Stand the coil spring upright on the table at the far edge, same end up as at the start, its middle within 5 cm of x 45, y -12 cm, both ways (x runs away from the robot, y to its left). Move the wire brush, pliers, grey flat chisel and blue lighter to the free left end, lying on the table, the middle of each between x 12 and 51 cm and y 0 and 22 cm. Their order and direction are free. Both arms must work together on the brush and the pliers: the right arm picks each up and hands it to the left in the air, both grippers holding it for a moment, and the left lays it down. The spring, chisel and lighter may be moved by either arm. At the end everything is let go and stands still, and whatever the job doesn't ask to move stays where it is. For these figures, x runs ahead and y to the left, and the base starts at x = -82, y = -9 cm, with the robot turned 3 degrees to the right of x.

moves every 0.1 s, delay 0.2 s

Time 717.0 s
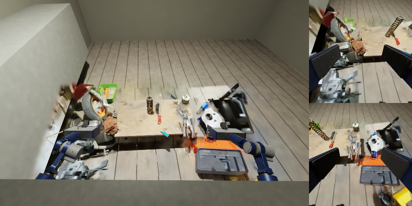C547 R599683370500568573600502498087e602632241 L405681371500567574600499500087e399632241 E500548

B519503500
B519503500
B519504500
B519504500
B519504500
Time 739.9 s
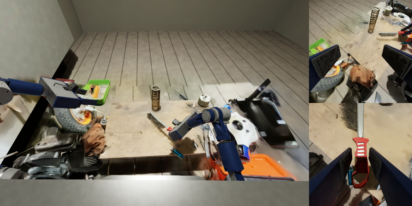C548 R525671352469591528566500575034e575628270 L421617367546572552573503432087e366613281 E500548

R499494496500481500490
R499494497500481500490
R499495497500481500490
R499495498500481500490
R499496498500482500490
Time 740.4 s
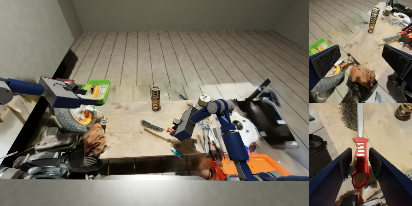C548 R524668350461591516536499593034e582625278 L421617367546572552573503432087e366613281 E500548

R500497499500482500490
R500499499500489500490
hold
hold
hold
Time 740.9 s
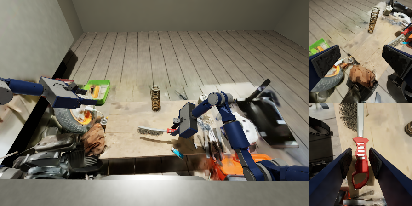C548 R524667349458591506513499599034e585622284 L421617367546572552573503432087e367613282 E500548

hold
L505504500500501500500e503502502
L519515502498506501500e512503507
L538527503495513502500e523504516
L557536500493519502500e533504522
L573539495494524503500e541502525
L583540488495528504500e547499527
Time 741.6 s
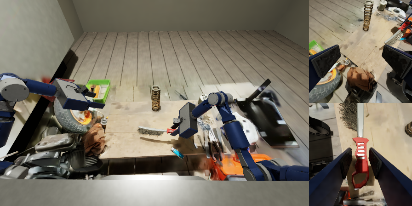C548 R524667349458591506513499599034e585622284 L433626368551576542563501422087e374613286 E500548

L585537481496531505500e551495527
L582532475498532506500e552490525
L573525473500530506500e548488522
L559519474501526506500e542487517
L543513479501519505500e532488512
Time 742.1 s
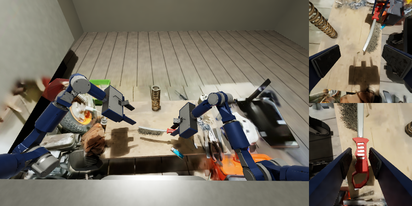C548 R524667349458591506513499599034e585622284 L478648357555584503507498400087e398611299 E500548

L525507488501511503500e519492507
L509502496501504501500e508497503
hold
hold
hold
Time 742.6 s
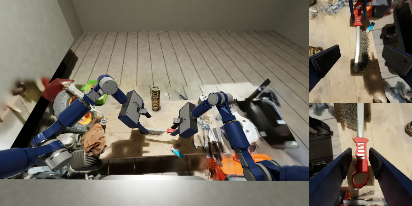C548 R524667349458591506513499599034e585622284 L490651351551586494488500401087e411608302 E500548

hold
L511516499e508504497
L530545496500499500500e521510490
L534550492e523512487
L518526494e512506493
L504506498
hold
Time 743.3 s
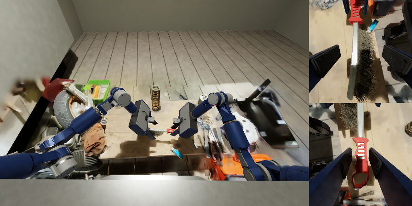C548 R524667349458591506513499599034e585622284 L501666348550586494489500401087e416611299 E500548

hold
hold
hold
L500500500500500500460
L500500500500500500460
L500501500500500500460
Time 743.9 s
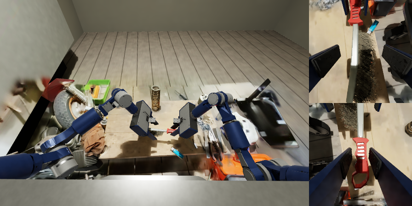C548 R524667349458591506513499599034e585622284 L501666349550586494489500401064e416611299 E500548

L500501500500500500460
L500500500500500500460
L500500500500500500460
L500500500500500500460
hold
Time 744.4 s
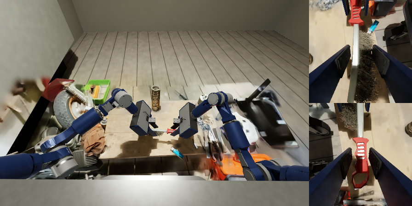C548 R524667349458591506512499599034e585622284 L501666349551586495489500401043e416611299 E500548

hold
hold
hold
R500501500500500500514
R500501500500500500514
R500500500500500500510
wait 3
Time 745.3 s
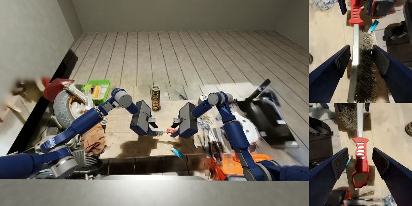C548 R524667349458591506513500599049e585622285 L501666349550586495489500401043e416611299 E500548

R503493500
R507485499
R509482499
R509483499
R505490500
R501498500
R500500500
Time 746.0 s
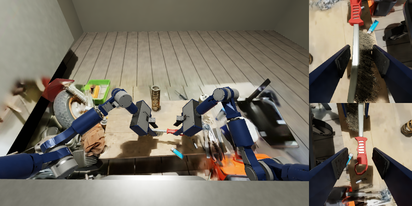C548 R527660348458591506513499599049e586621286 L501666349550586495489500401043e415611299 E500548

hold
L477517518499492500490e488504498
L417552555498476499490e458512491
L360574576499464500490e437515484
L405546543500477502490e460508489
L439524522501487502490e476504493
